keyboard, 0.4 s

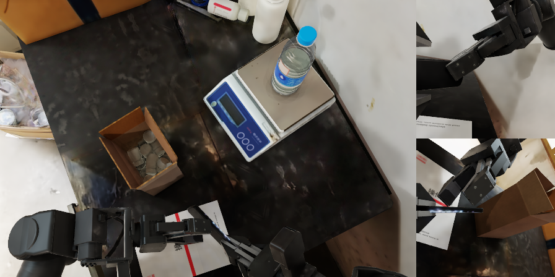R 23 760 -37, -73 55 41, 66 38 65, 6. L -32 756 -11, 96 28 4, -26 93 -27, 58. Camera 866, -3 97 23, 100 3 0

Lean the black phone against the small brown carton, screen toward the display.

R> a2 f12 w34 i6 e2 l7 x6 L> a70 r25 s24
